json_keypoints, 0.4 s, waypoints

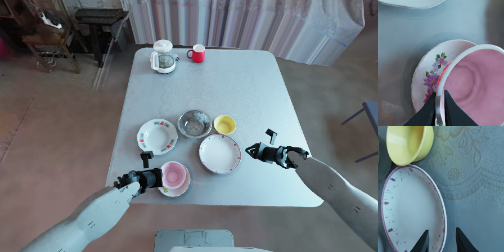R 492 -229 77, 43 49 -75, -7 -81 -58, 28. L 374 171 80, 40 -32 -86, 1 -94 35, 9. Base. Head 0 60. Camera 163 62 866, 50 -1 -87, 1 -100 2
{"right": {"points": [440.3, -287.8, 167.1, 494.1, -208.9, 90.5, 490.6, -248.3, 62.7]}, "left": {"points": [325.7, 209.4, 183.0, 374.0, 157.2, 85.2, 373.7, 184.5, 74.8]}, "base": [0.0, 0.0, 0.000], "head": [0.000, 1.053]}

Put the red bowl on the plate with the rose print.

{"right": {"points": [439.7, -288.5, 166.7, 493.6, -209.0, 90.5, 489.9, -249.7, 61.8]}, "left": {"points": [329.1, 211.2, 173.8, 374.2, 159.8, 74.3, 373.5, 184.9, 64.7]}, "base": [-0.2, 0.0, 0.000]}
